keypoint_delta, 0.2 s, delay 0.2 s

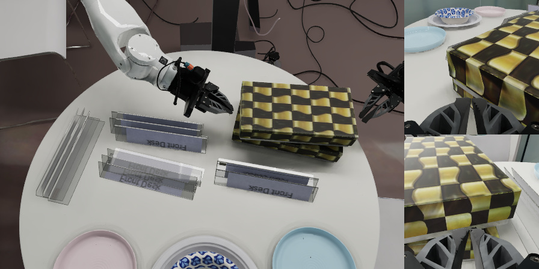R 67 708 479, 86 42 -30, -33 -1 -94, 0. L 410 705 456, -71 42 -57, -63 1 78, 0. Camera 803, 0 87 50, 100 0 0

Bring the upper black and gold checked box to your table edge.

R517528499499502500499502500 L484529503502502499502502500
